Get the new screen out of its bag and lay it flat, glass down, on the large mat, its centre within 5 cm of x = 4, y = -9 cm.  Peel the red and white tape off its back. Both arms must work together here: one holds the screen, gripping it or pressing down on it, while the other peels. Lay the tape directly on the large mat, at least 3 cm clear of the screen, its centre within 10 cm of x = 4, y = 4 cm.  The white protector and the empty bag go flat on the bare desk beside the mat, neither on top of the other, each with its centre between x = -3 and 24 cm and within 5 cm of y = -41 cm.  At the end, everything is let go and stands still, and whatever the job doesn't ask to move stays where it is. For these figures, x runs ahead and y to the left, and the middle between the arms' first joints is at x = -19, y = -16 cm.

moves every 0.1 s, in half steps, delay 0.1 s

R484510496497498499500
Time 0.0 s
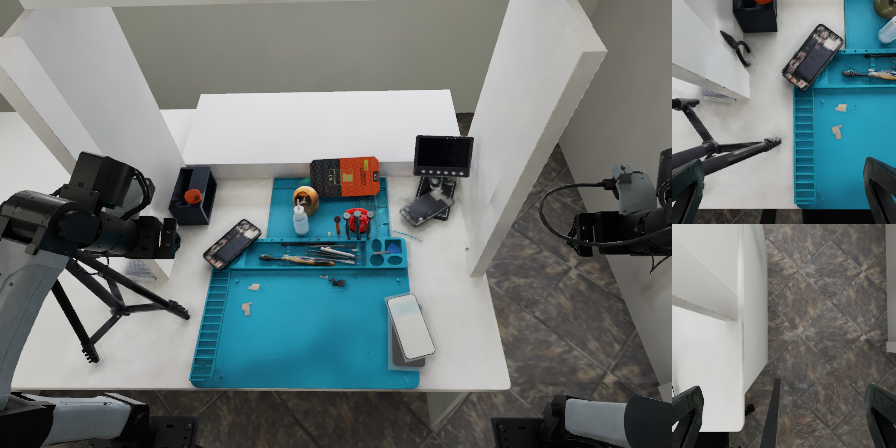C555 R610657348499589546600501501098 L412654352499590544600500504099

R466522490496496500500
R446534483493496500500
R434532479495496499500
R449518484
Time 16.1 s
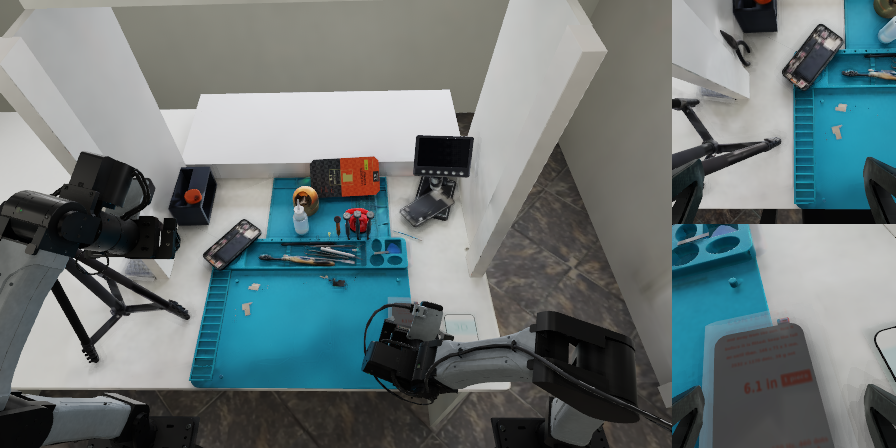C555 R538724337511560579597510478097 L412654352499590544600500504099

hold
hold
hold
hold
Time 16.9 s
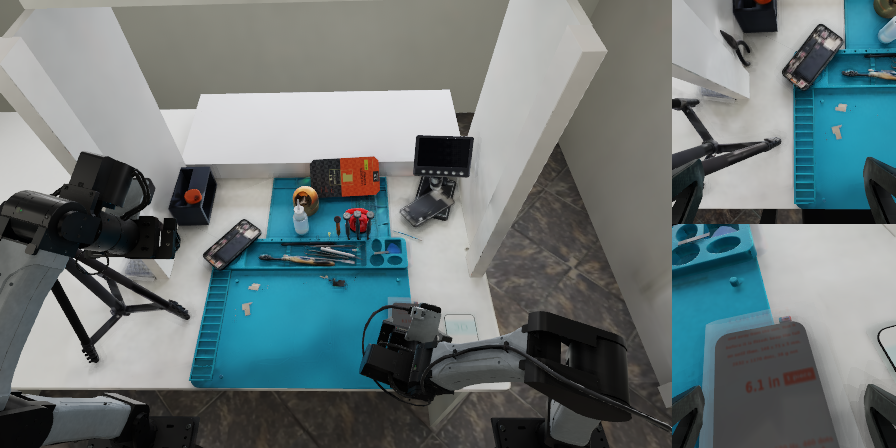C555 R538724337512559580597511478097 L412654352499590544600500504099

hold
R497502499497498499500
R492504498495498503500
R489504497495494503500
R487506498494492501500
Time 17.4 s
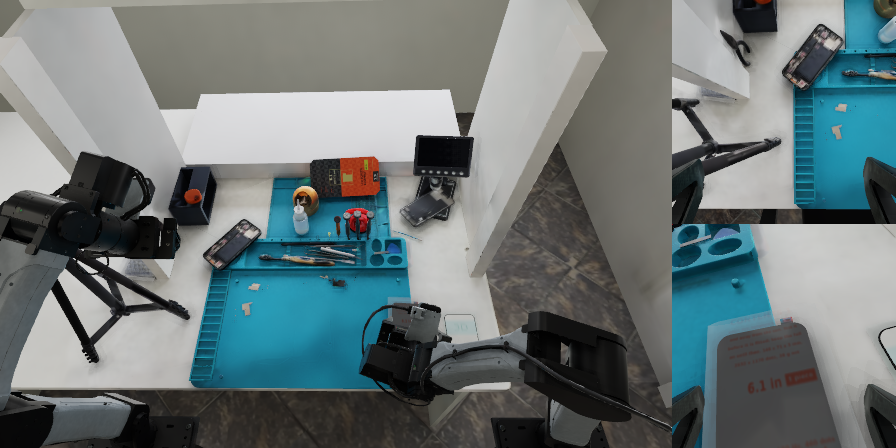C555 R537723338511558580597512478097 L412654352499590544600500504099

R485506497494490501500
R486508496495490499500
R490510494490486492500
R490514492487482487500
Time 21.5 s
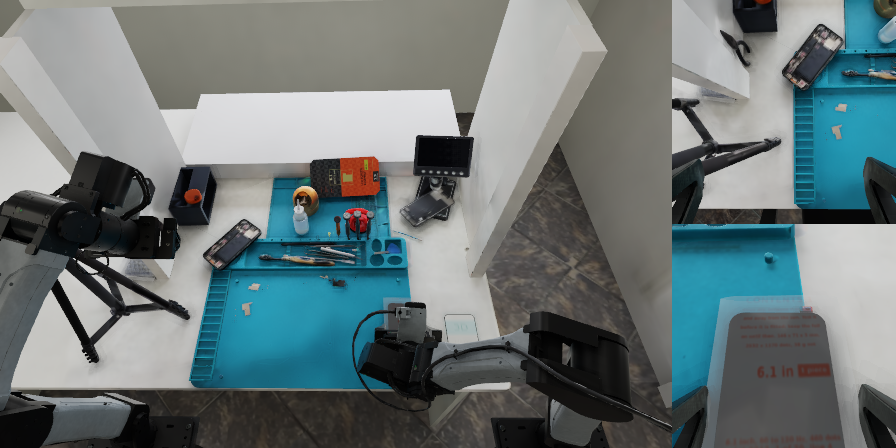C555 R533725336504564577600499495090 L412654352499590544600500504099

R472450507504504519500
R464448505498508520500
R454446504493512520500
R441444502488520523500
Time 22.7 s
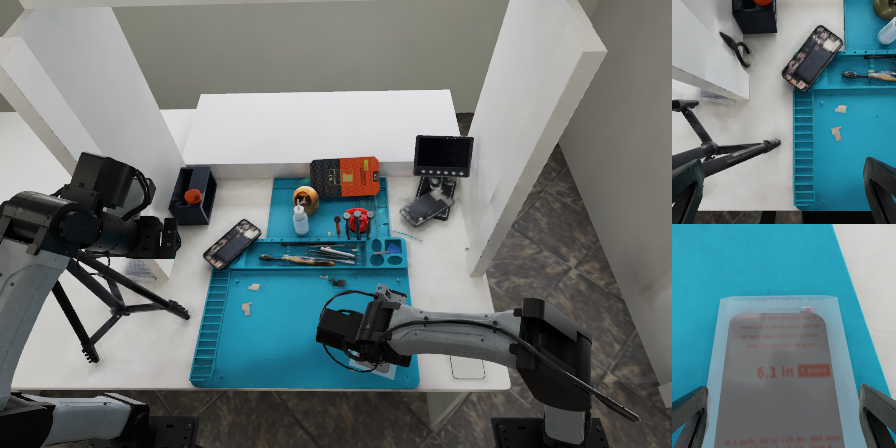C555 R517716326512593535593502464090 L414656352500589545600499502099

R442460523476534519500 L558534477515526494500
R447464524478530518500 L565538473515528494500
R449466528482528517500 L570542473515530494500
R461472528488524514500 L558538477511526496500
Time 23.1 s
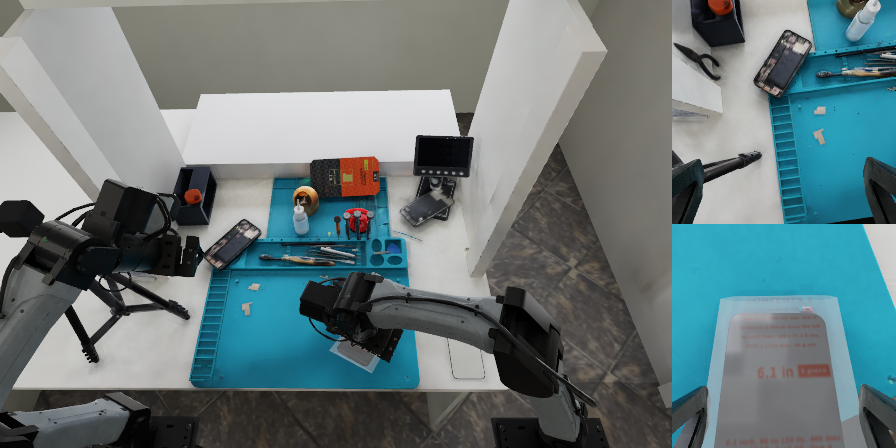C555 R509713325510599512585498448090 L427663349512584553599496484099

R469470534491522517500 L555538475512526497500
R478470538490522518500 L560538476516528495500
R483468542494520517500 L554536477514526496500
R490468546495522519500 L552540478513526499500
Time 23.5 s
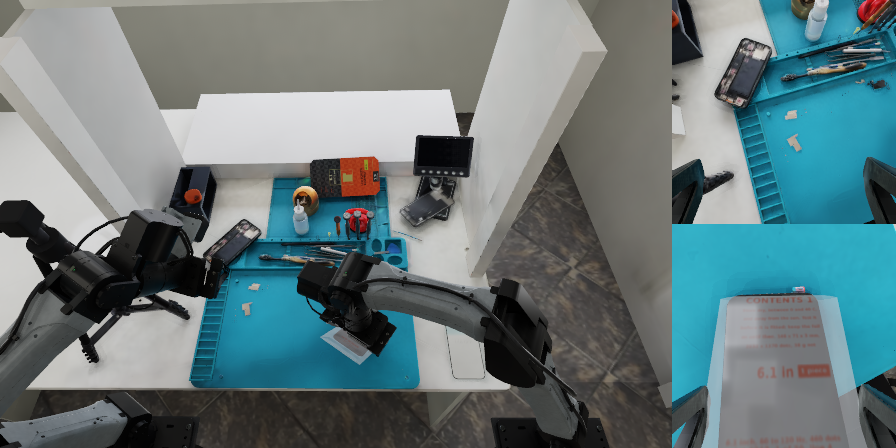C555 R507711326503600500580497440090 L436669346523579557595493471099

R495470547493522520500 L558542480515528498500
R497470546495520519500 L555540479513526499500
R500466547496520521500 L555542479515526498500
R501462546495520524500 L562542482516528495500
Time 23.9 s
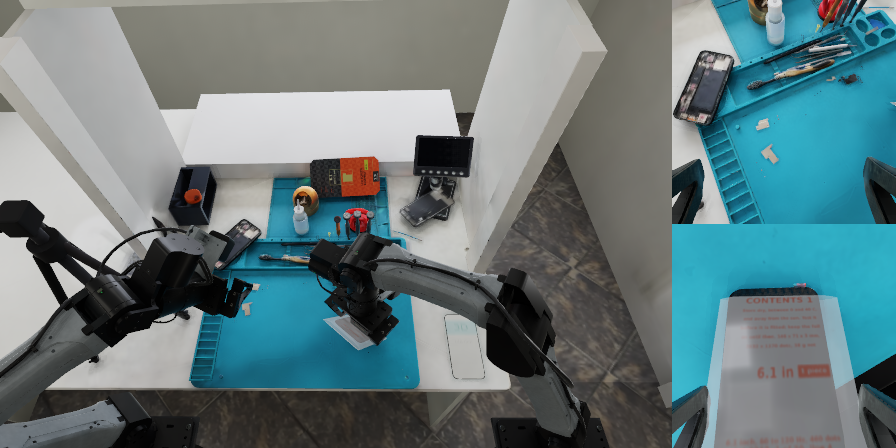C555 R507710328496599489572495431090 L447675343535573559590492456099

R501460546498520524500 L556542481514528496500
R508458544497520523500 L557544483512528497500
R509454543498522524500 L566546482513530495500
R509452543498520524500 L565548480510530497500
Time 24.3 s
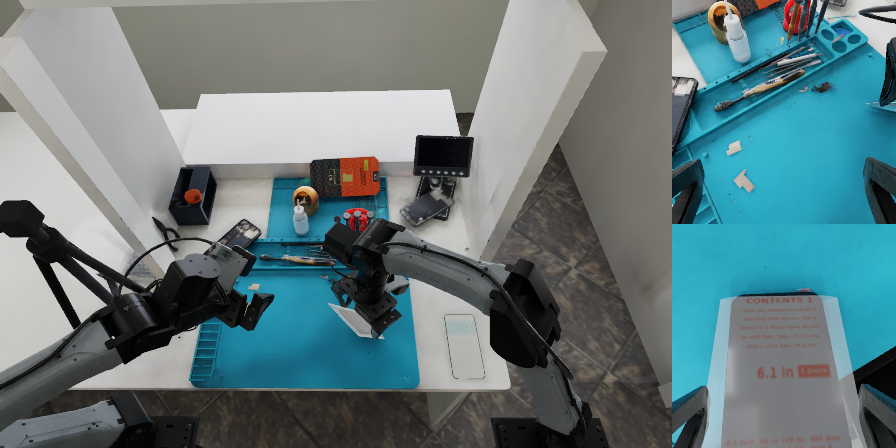C555 R508709332482596479563495423090 L459681342549563561581493442099

R514452543498520524500 L567558479508532498500
R515452542498520524500 L569558480509534495500
R514452540500520523500 L568556478507534496500
R518448538499520526500 L569560475506534499500
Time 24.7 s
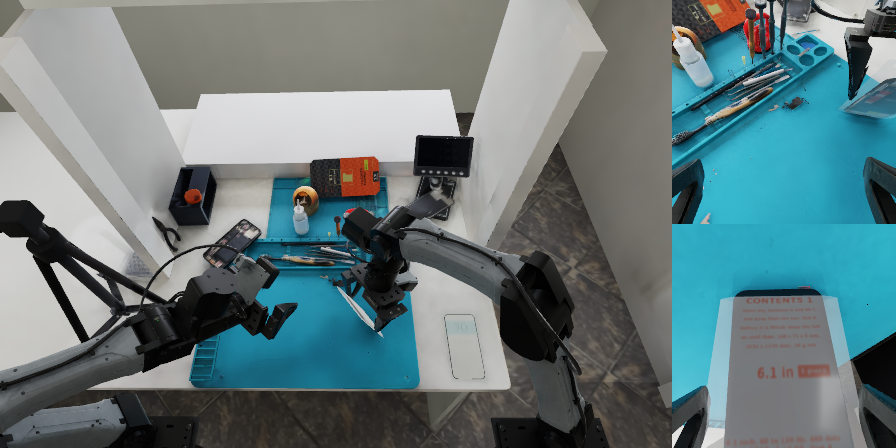C555 R510707336468591472555493417090 L471688341561555557572492431099

R522442538500518528500 L573558478507536496500
R524442537500516528500 L570558477507534496500
R526440536503516528500 L569562475507534496500
R526440533504514530500 L573560473509536495500
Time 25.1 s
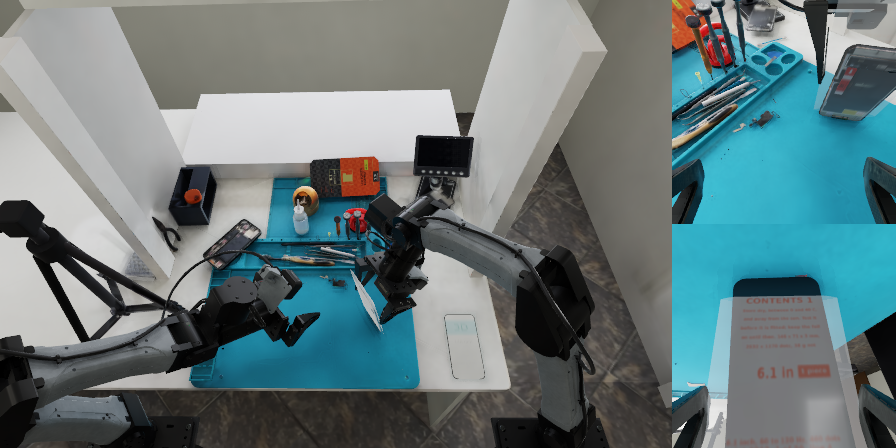C555 R512703338455584469548493412090 L482694340571548551562493422099

R527440530503514528500 L569560475507536496500
R525442531505512527500 L569562475507534496500
R524446530505512525500 L570558477506534494500
R522450526507510524500 L568552478506532494500
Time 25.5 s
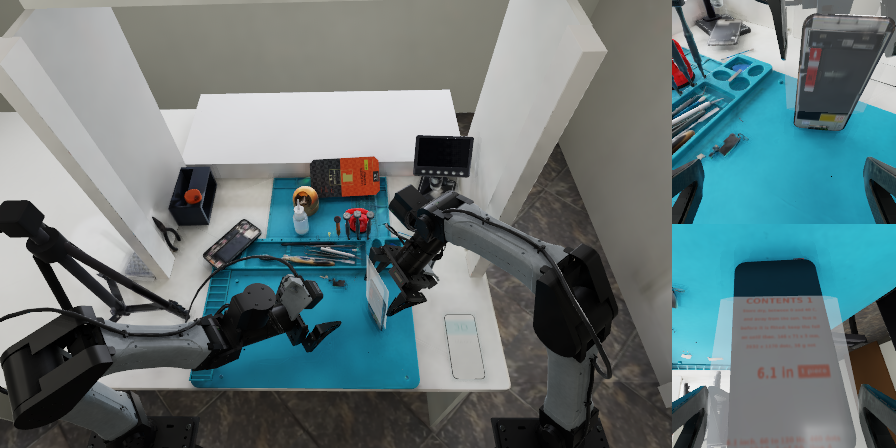C555 R516697341440573468540492409090 L494705339581542541548494413099

R520454526509508520500 L565538487507524491500
R518460522512506516500 L565514496509518488500
R515464521513504513500 L557506501507512489500
R514466520515504510500 L548504502507510491500
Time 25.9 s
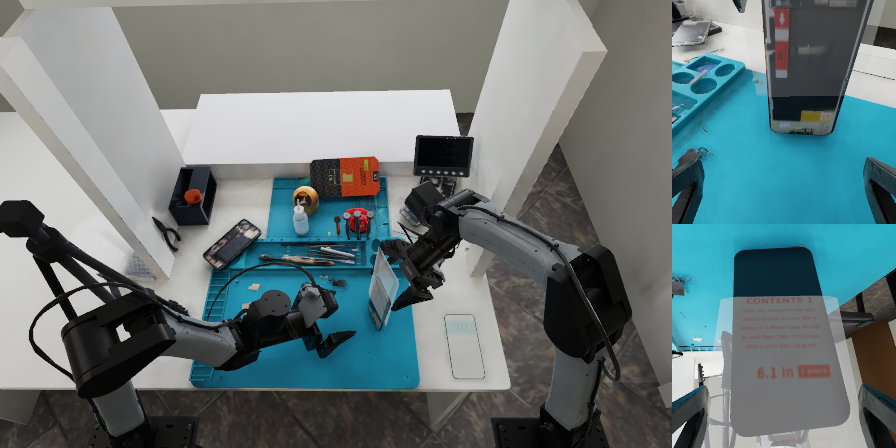C555 R518695342433566467536491407090 L501710340585537537542494409099

R512468521516502507500 L537500499505508492500
R509470520518502503500 L534498499505506492500
R509474520520500502500 L532498500503506494500
R509476520519500500500 L531500501503506494500
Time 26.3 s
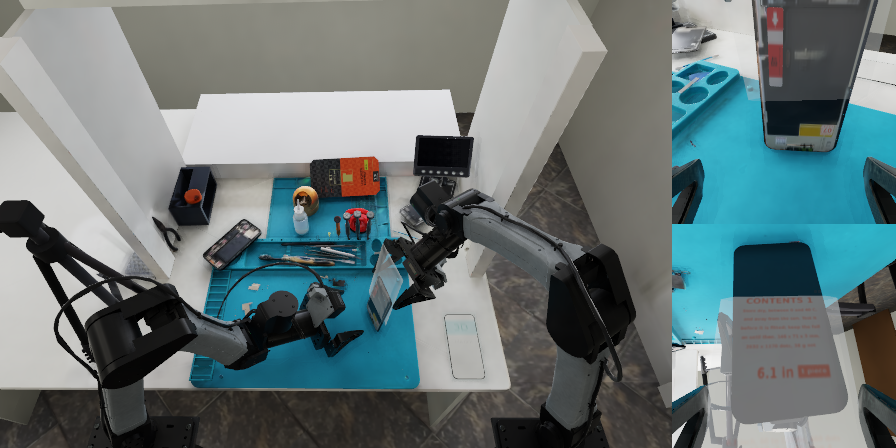C555 R518694342431564467536491407090 L504711340587534537541494409099

R509476520519500500500 L531500501503504494500
R509476520519500500500 L531498501503504494500
R508480518518500499500 L530498499503504494500
R505486516514500496500 L523496500501504495500
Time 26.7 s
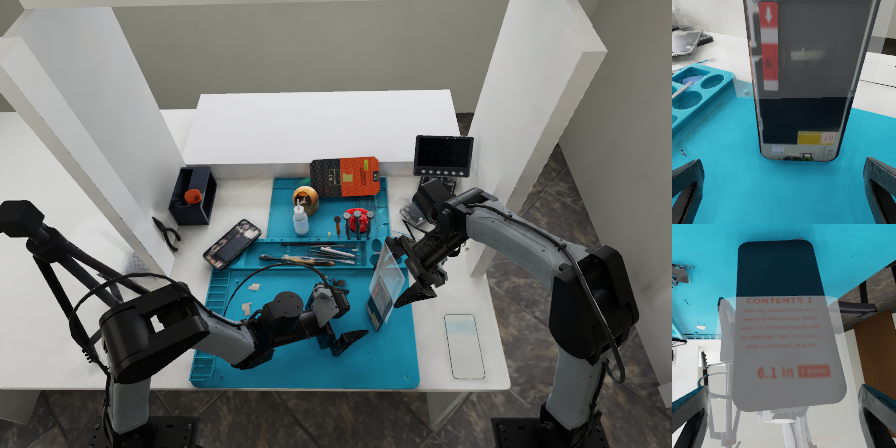C555 R519692343430564469537495407090 L507712341587532537540495409099

R504492514510502497500 L518494499
R502496511507502496500 L517492497
R501498506 L515492498
R500498504 L515492498
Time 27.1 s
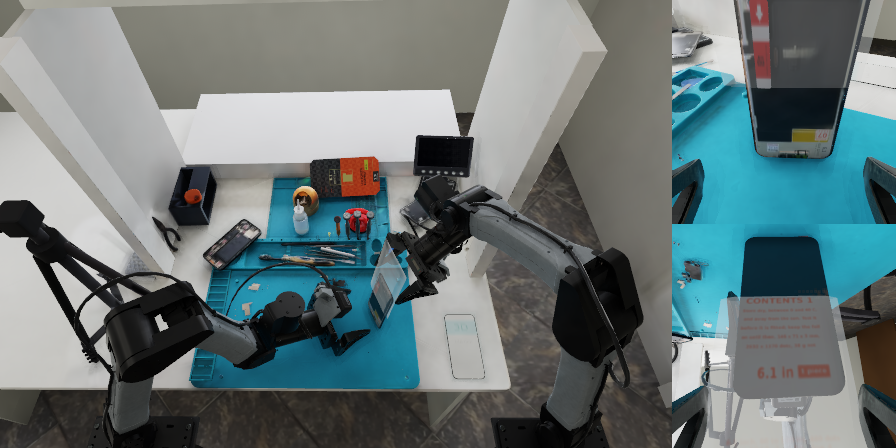C555 R519691344431567472536499407090 L507712341587532537540495409099

R498500501 L514494496
L511496496
L509500495
L505500497
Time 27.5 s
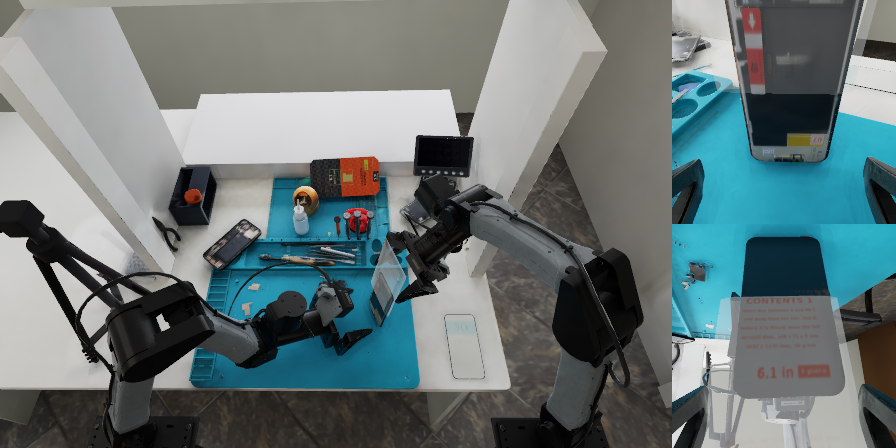C555 R520691344431567473536499407090 L508712341588531536539494408099

hold
hold
hold
hold
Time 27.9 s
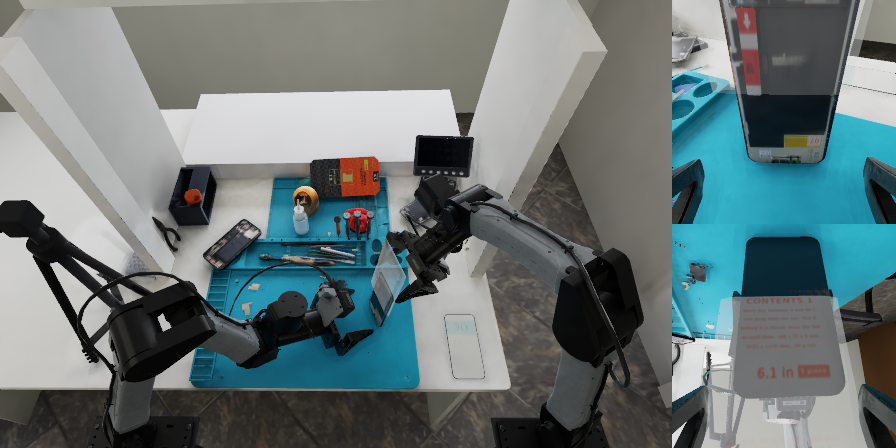C555 R520691345431567473536499407090 L509712341588531535539494408099

L516500504502502496500
L527500507506504494500
L526504505504504495500
L522506506
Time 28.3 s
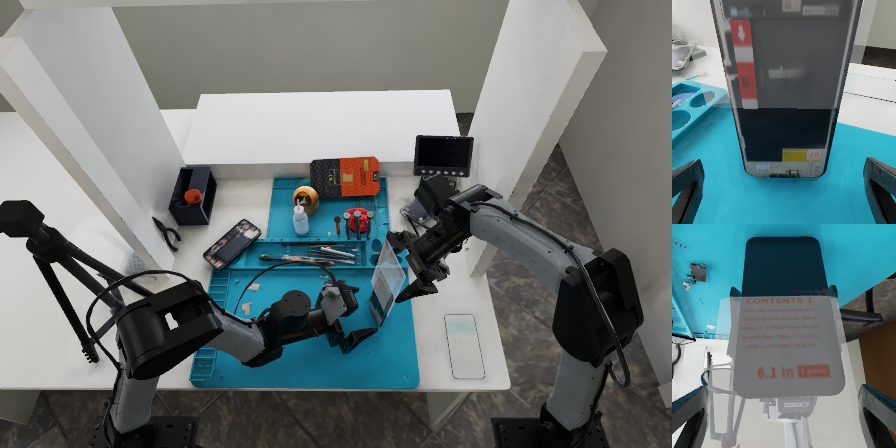C555 R520691345431567473536499407090 L512712342590527535537494407099

L520504507503502498500
L520502507
L514504504
L514504504503502501494
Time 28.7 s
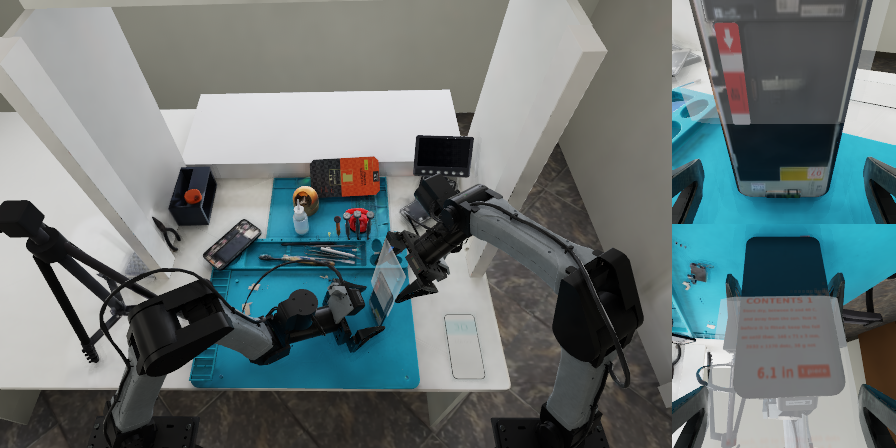C555 R519691345431567473536499407090 L516712343591525534536495407097

L513504506501502502494
L515506505
L509508504
L503508501
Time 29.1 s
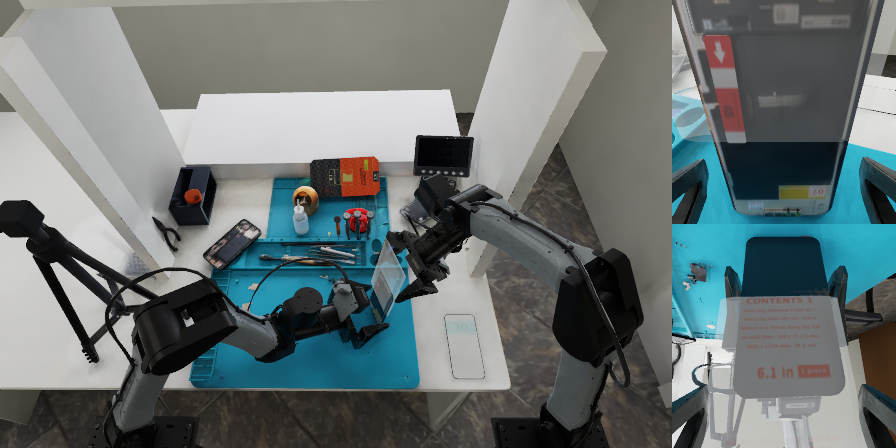C555 R519691345431567473536499407090 L518711344591524534536495407093

L499510498
L497510499
L497510499
L497510499500500504494
L497508499501500502494
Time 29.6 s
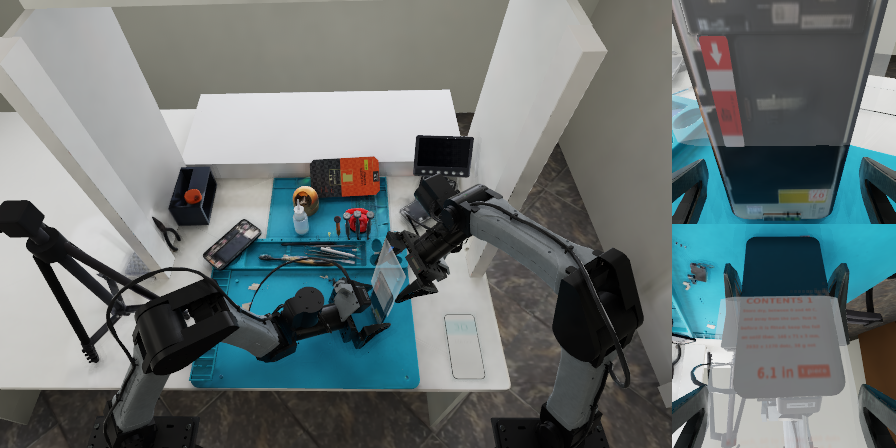C555 R519691345431567473536499407090 L518712344591525533536495407089

L498504501501500502489
L498504501501500502489
L500500500502500499489
L500500500500500500489
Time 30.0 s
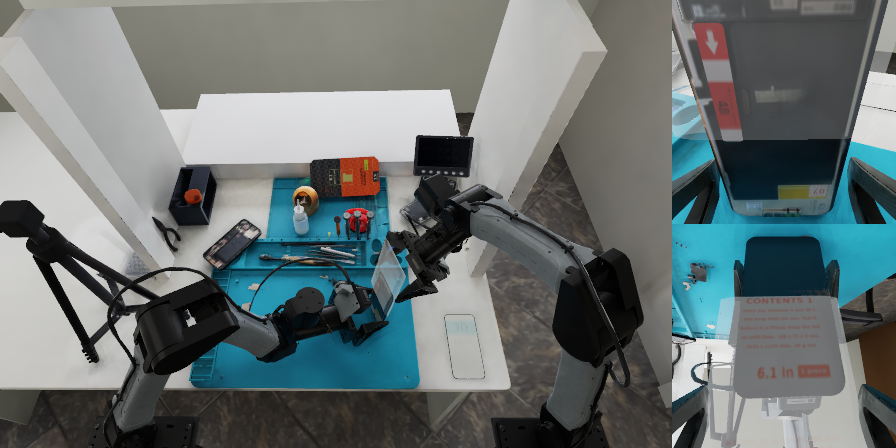C555 R519691345431567473536499407090 L518712344591525533536495407076

L500500500500498500489
L500498500500500500489
L500498500500500500489
L500498500500500500494
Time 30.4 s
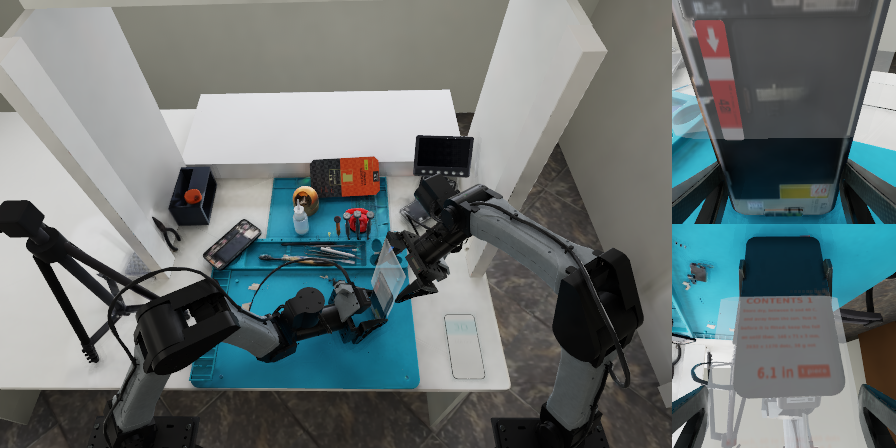C555 R519691345431567473536499407090 L518713344591526534536495407069

L500498500500500500494
L499498498500500500494
L500498500500500500504
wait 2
R503484501
R505468501
R508442505
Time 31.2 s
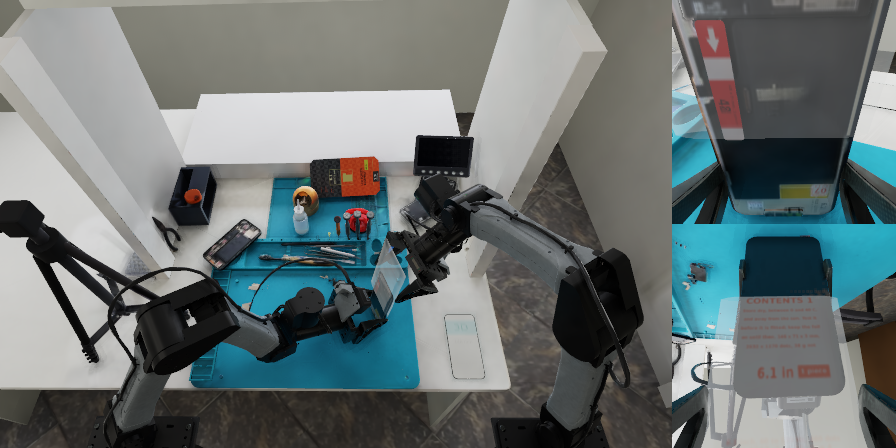C555 R520690344432568472536498407090 L518713344591526534536495407069

R508422509
R509408516506500506500
R510404517506500506500
R507436512503498505500
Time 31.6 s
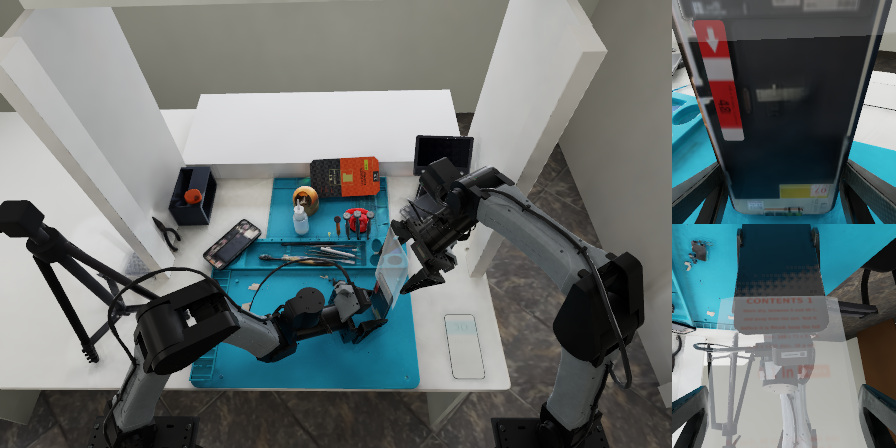C555 R522674345432568473536499407090 L518713344591526533536495407069

R505446513
R507448512
R506450518
R503464521
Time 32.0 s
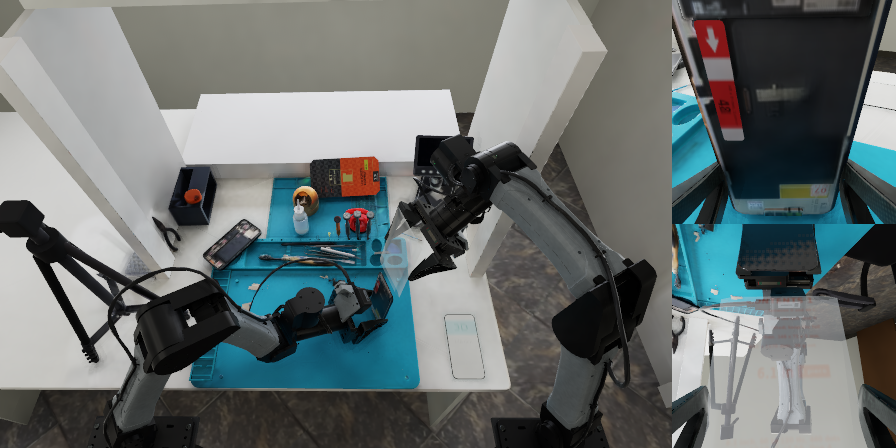C555 R523663344431568474536502407090 L518713344591526533536495407069

R500492519 L500492500501500497500
R497508518 L501486502
R497524515495498496500 L501482502502500496500
R499530514498498492500 L503474501503500494500
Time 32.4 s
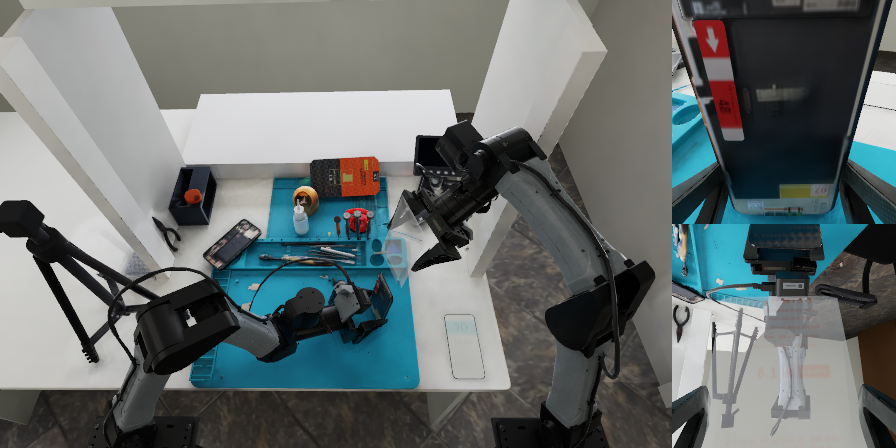C555 R524659345431567475537503407090 L518713344591526533536495407069

R503542517501494486500 L504468502503500494500
R507552517506490478500 L504464502505500492500
R511566519511486471500 L498464501498494497500
R514574520514482464500 L490466499492490502500
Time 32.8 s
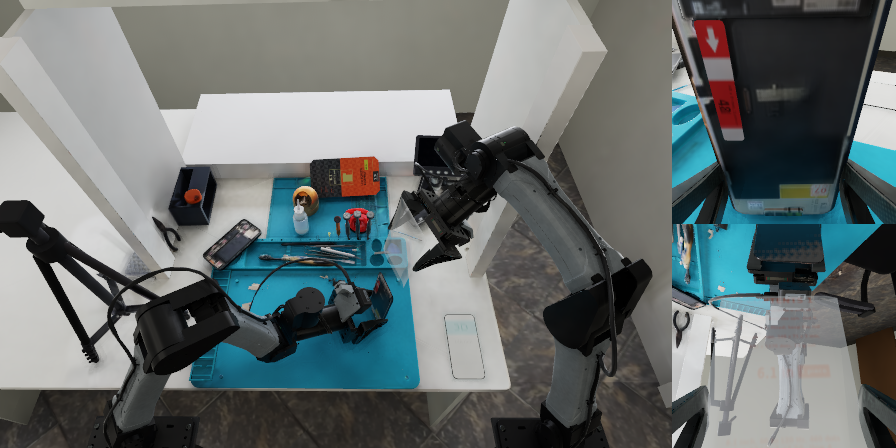C555 R526663347437574477540506408090 L518713343590528533536495407069

R515582517519478457500 L481468495484482505500
R516586516520476451500 L475470496479478508500
R520588518521474448500 L465478495474472511500
R524588521522474447500 L461480497470468513500
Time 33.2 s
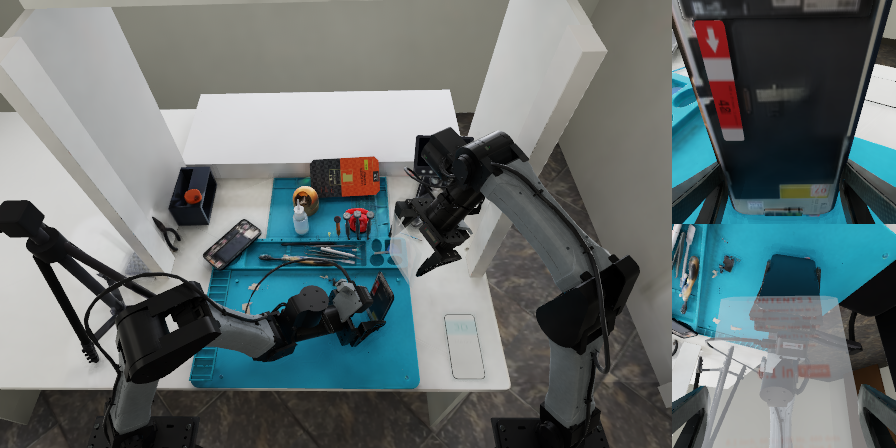C555 R528673348455587481551507414090 L515712341583543536545487412069

R528588523525474448500 L460480498470466513500
R528588523525474448500 L462478499470464513500
R532590523528474449500 L466474501472462512500
R537594523528472449500 L470472504471462510500
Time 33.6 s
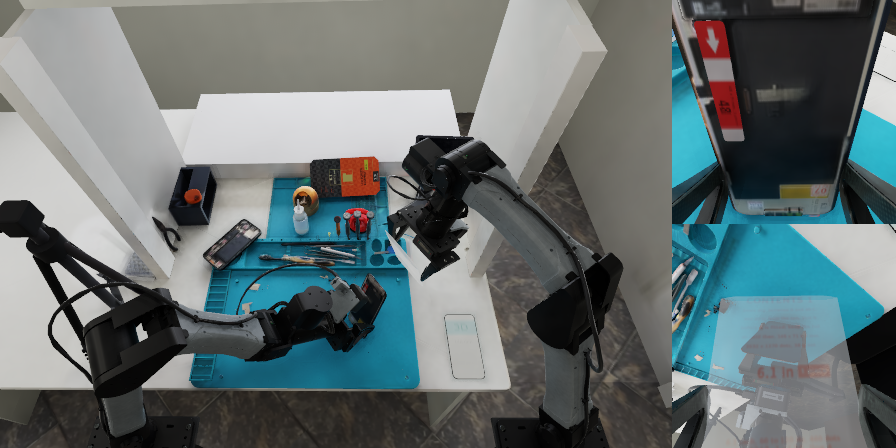C555 R530681350472595488561508421090 L508714339571560538558481421069

R542588524530472452500 L474472506473462509500
R546574524534470455500 L475470505473462509500
R549560524537468460500 L477470504473464509500
R549546524540468462500 L480470505475464508500
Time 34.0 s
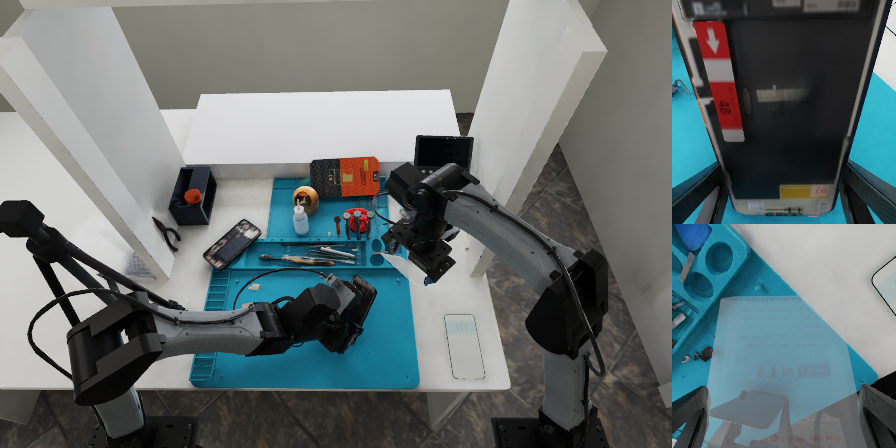C555 R535695354491600501573507432090 L501716337553577535574478436069

R550542526541466467500 L482468506475464508500
R552542525541466467500 L483468507476464507500
R554542524538464466500 L485474506476464507500
R553542522537464464500 L481486507476464510500
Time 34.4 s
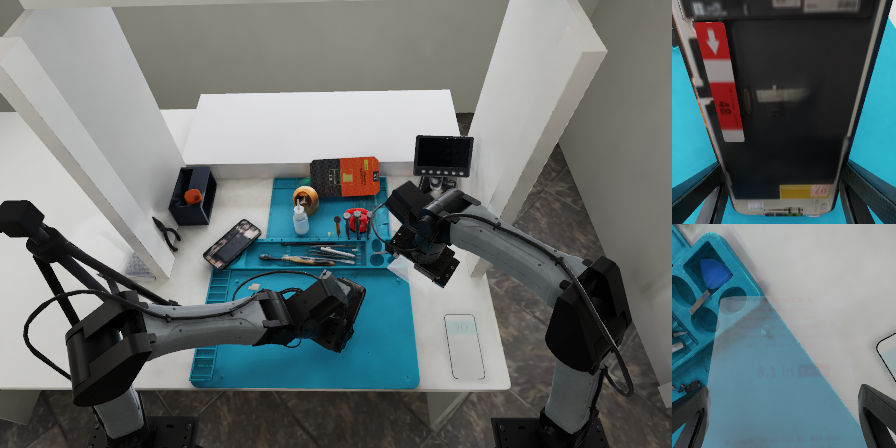C555 R541703360499596526585515449090 L494714335536589527586479454069

R552540521537464464500 L481496507473464514500
R552540521537464464500 L481508504471464517500
R552540521539464463500 L479518503469464518500
R551542519539466463500 L476518507469462518500
